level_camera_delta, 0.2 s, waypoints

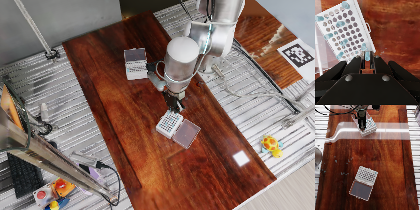R 88 925 446, -1 100 0, -57 0 82, 9. Camera 1001, 2 89 45, 100 -2 0

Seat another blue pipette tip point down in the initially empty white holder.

R499488497500500500491
